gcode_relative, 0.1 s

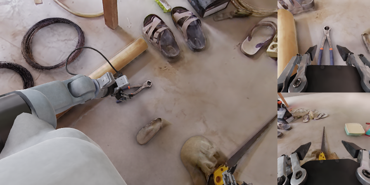R 418 -209 229, 81 12 -58, 14 -99 0, 101. L 314 330 46, 61 -14 -78, -22 -98 0, 66. Camera 118 12 1202, 18 23 -96, 80 -60 0

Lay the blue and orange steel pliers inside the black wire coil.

T2 G91 G1 X5.2 Y-1.3 Z-6.5 A0.0 B0.0 C0.0 S66.5
